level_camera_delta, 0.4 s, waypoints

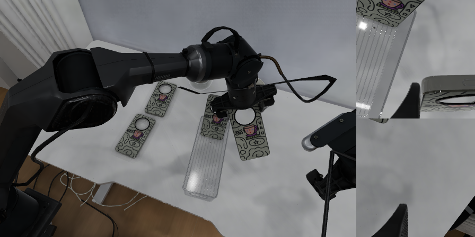R 316 427 173, 22 87 44, 81 -41 42, 98. L 167 478 335, 30 94 15, 94 -31 11, 80. Camera 713, 0 84 54, 100 0 0

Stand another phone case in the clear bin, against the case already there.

R501505497498500500501 L452490551549530530490
